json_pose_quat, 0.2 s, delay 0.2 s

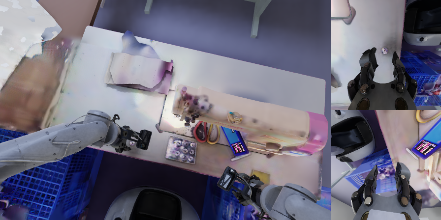R 279 -218 132, 7 20 -98, 94 -35 -1, 49. L 347 206 41, -1 -34 -94, -100 2 0, 41. Camera 297 90 916, 24 1 -97, 22 -97 5
{"right": {"position": [0.279, -0.218, 0.132], "rotation": [0.062, -0.816, -0.568, -0.083], "gripper": 0.049}, "left": {"position": [0.347, 0.206, 0.041], "rotation": [0.124, 0.689, -0.703, 0.122], "gripper": 0.041}}

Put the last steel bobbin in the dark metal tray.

{"right": {"rotation": [0.061, -0.816, -0.569, -0.083], "gripper": 0.050}, "left": {"position": [0.348, 0.206, 0.019], "gripper": 0.042}}
